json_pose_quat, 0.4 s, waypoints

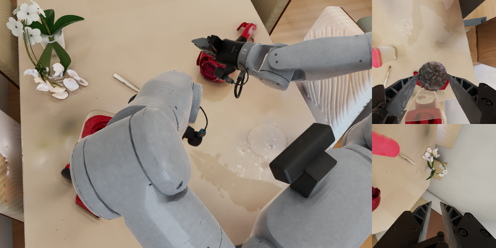R 525 -225 311, 95 21 -24, 11 50 86, 17. L 356 45 252, 15 2 -99, -63 77 -8, 60. Camera -28 320 1106, 40 -37 -84, -67 -74 0
{"right": {"position": [0.525, -0.225, 0.311], "rotation": [0.489, 0.332, 0.713, 0.376], "gripper": 0.017}, "left": {"position": [0.356, 0.045, 0.252], "rotation": [0.075, -0.338, 0.938, -0.015], "gripper": 0.060}}

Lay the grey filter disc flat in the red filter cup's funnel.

{"left": {"position": [0.408, 0.071, 0.312], "rotation": [0.143, -0.346, 0.927, -0.011], "gripper": 0.054}}
